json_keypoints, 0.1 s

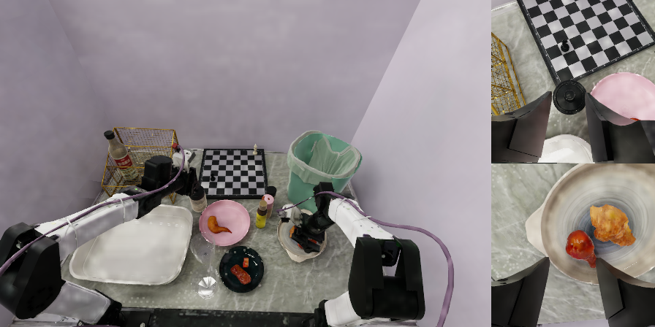R 252 -287 64, 6 33 -94, 96 -27 -3, 62. L 413 133 177, 81 -36 -46, -40 -92 0, 43. Camera -99 -64 803, 70 0 -71, 3 -100 2
{"right": {"points": [245.1, -326.9, 176.4, 213.1, -276.0, 64.9, 291.8, -297.7, 62.2]}, "left": {"points": [315.5, 176.1, 231.9, 400.5, 104.5, 176.8, 425.7, 161.8, 176.8]}}

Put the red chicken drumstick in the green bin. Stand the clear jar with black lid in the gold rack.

{"right": {"points": [247.9, -333.3, 149.1, 213.7, -282.8, 36.6, 299.3, -306.4, 35.0]}, "left": {"points": [316.2, 172.0, 196.8, 398.0, 103.4, 133.7, 422.5, 160.7, 134.0]}}
